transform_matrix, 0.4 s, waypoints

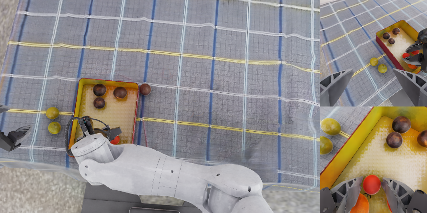R 299 194 22, 37 22 -90, 50 -87 0, 40. L 300 373 171, 49 -30 -82, -53 -85 0, 75. Camera 148 -12 1035, 25 2 -97, 10 -100 0
right matrix: 0.784 0.498 0.371 0.299 0.449 -0.867 0.217 0.194 0.429 -0.004 -0.903 0.022; gripper: 0.040
left matrix: 0.694 -0.527 0.490 0.300 -0.433 -0.850 -0.302 0.373 0.575 -0.002 -0.818 0.171; gripper: 0.075

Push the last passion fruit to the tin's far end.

right matrix: 0.715 0.611 0.339 0.309 0.550 -0.792 0.265 0.181 0.431 -0.003 -0.903 0.092; gripper: 0.052
left matrix: 0.694 -0.527 0.490 0.300 -0.433 -0.850 -0.302 0.373 0.575 -0.003 -0.818 0.171
